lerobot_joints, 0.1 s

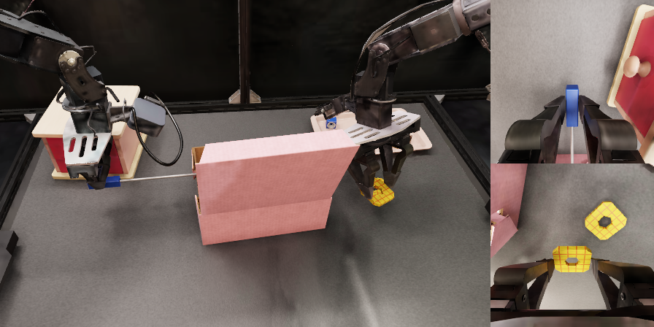R joints -31 8 30 14 65 22, 112 -194 58, -31 -8 -95, 48 -87 -8, 46. L joints 35 -7 42 2 56 30, 154 252 70, 0 0 -100, 100 8 0, 14. Camera -314 55 530, 73 -6 -69, -8 -100 0
{"right_j1.pos": -31.5, "right_j2.pos": 8.1, "right_j3.pos": 29.6, "right_j4.pos": 13.5, "right_j5.pos": 64.9, "right_j6.pos": 21.5, "right_grip.pos": 72, "left_j1.pos": 34.7, "left_j2.pos": -7.4, "left_j3.pos": 41.7, "left_j4.pos": 1.8, "left_j5.pos": 55.5, "left_j6.pos": 30.2, "left_grip.pos": 22}

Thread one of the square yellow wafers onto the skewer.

{"right_j1.pos": -31.0, "right_j2.pos": 3.7, "right_j3.pos": 29.8, "right_j4.pos": 12.0, "right_j5.pos": 59.7, "right_j6.pos": 15.0, "right_grip.pos": 0, "left_j1.pos": 34.7, "left_j2.pos": -7.4, "left_j3.pos": 41.7, "left_j4.pos": 1.8, "left_j5.pos": 55.5, "left_j6.pos": 30.2, "left_grip.pos": 0}
